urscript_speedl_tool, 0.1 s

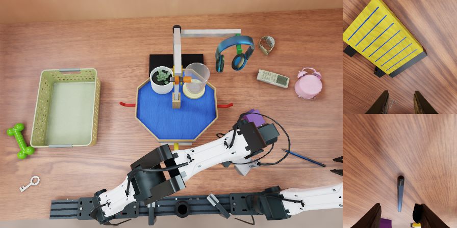R 542 844 94, -44 88 21, -39 2 -92, 37. L 153 821 145, -13 99 11, -66 0 -75, 24. Camera 895, -1 95 32, 100 1 0

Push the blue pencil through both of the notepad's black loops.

speedl(in_tool([-0.008, 0.002, 0.023, 0.00, 0.00, 0.00]), a=5) # right
rq_move(156) # right
speedl(in_tool([0.000, 0.000, 0.000, 0.00, 0.00, 0.00]), a=5) # left
rq_move(189) # left
